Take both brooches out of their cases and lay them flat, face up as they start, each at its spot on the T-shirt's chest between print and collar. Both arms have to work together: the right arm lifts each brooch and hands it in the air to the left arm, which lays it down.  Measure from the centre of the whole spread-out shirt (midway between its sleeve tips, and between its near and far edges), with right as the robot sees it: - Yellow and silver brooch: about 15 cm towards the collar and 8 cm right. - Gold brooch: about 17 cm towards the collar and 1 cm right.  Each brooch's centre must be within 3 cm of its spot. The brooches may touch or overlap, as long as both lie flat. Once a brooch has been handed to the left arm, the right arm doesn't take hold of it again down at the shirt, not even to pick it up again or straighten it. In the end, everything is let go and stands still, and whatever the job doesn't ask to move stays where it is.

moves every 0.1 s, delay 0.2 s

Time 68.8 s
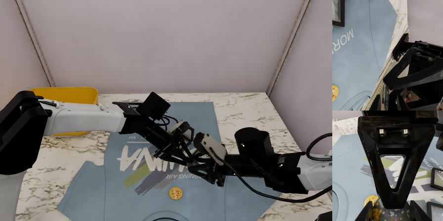C540 R518633338418544535539500592042 L518632339579552466548414482011

L501497499
L501497499
L501497499
L501497499
L501497499
L501497499
L501497499
L501498499
L501498499
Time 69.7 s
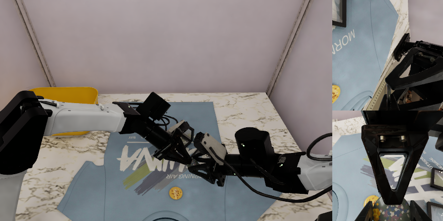C540 R518633339418544535539500592042 L518632339578552466548415481003

L501498499
L501498499
L501498499
L501498499
L501498499
L501498499
L501498500
L500498500
L501498499
L500498500
L500498500
L500498500
L500498500
L500498500
L500498500
L500498500
L501498500
hold
R500500500500500500514
R500500500500500500514
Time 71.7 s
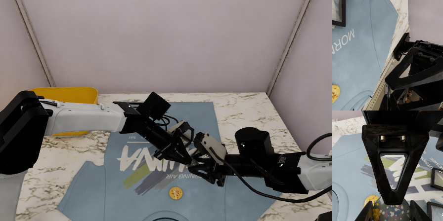C540 R518633338418544535539500592042 L518632339578552466548414481003

R500501500499500500511
L499504503503499501498
L499506504504498502498
L499506504504498502498
R511492495 L499506504504498502498
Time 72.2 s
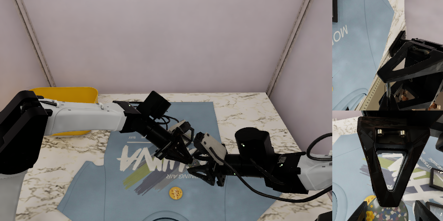C540 R518633339418544536539499592054 L519630338579549463546413484003

R522483490499501501500 L499506504504498502498
R524482489 L498505503503499501498
R532482490498504499500 L498504502
R538494491494507495500 L498504500
R536505492492507493500 L498503500
R540503496492511493500 L503517498502500506498
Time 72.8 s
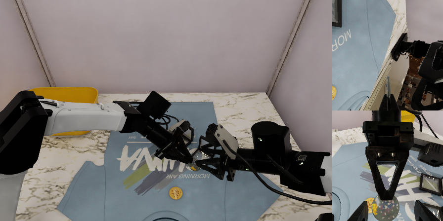C540 R525623338417539541543497590054 L519631339579551465547414482003

R543503500492514493500 L508531496504500511498
R543503503492516492500 L510539495505500514498
R543500504492517493500 L513544495505500517498
R540502503492516493500 L511540498505499516498
R538505503492515494500 L510533502505498514498
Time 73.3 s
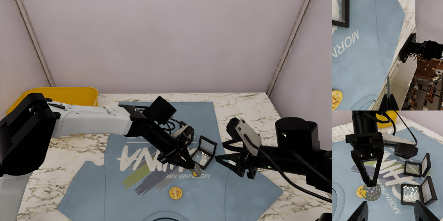C540 R539618339425543550555498583054 L521639337574558467554419477003

R534506501492513494500 L507528502505498512498
R523507499493509495500 L504519503503499509498
R514508498494506496500 L502516503502499506498
R507509497495503498500 L501513503500499504498
R506509497496502498500 L500513503
